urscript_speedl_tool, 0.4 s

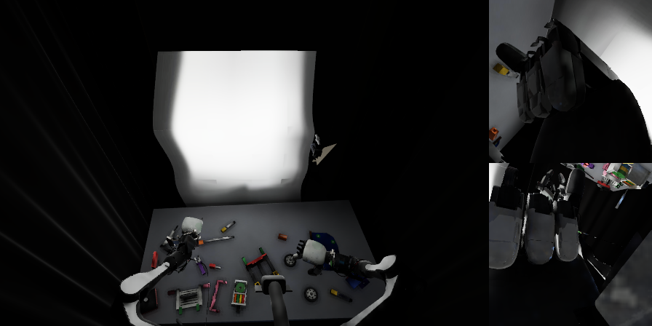R 243 1075 422, -50 84 -21, 77 33 -54, 69, tips 28 123 76, 31 29 84, 25 75 10, 40 75 -2, 55 74 -18. L -263 1099 568, 42 90 11, 0 -12 99, 28, tips 35 -101 69, 35 -46 71, 16 -73 11, 30 -72 -4, 44 -72 -18. Camera 1193, -1 71 71, 100 2 0

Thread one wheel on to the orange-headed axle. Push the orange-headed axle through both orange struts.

speedl(in_tool([0.018, -0.009, 0.022, -0.08, 0.42, -0.34]), a=5) # right
rq_move(53) # right
set_thumb([0.000, 0.000, 0.000]) # right
set_index([0.000, 0.000, 0.000]) # right
set_middle([0.000, 0.000, 0.000]) # right
set_ring([0.000, 0.000, 0.000]) # right
set_little([0.000, 0.000, 0.000]) # right
speedl(in_tool([0.072, 0.008, 0.092, 0.10, -0.04, -0.35]), a=5) # left
rq_move(161) # left
set_thumb([0.000, 0.000, 0.000]) # left
set_index([0.000, 0.000, 0.000]) # left
set_middle([0.000, 0.000, 0.000]) # left
set_ring([0.000, 0.000, 0.000]) # left
set_little([0.000, 0.000, 0.000]) # left
